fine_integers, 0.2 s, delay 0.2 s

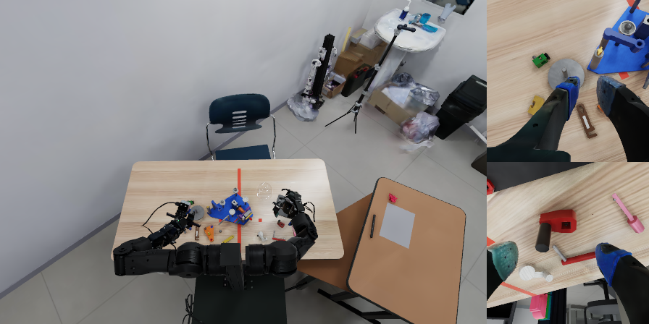R 273 -233 55, -20 15 -97, -58 -81 0, 67. L 270 220 207, 72 -27 -64, -35 -94 -1, 17. Camera -172 -30 1359, 53 0 -85, -1 -100 -1
27286,-23337,5504,-28933,9283,3676,6661,27020,22019,20675,26730,-4914,12582,1666

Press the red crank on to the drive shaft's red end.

26854,-23004,2965,-29257,8934,3713,5568,27021,22011,20662,26735,-4913,12575,1644
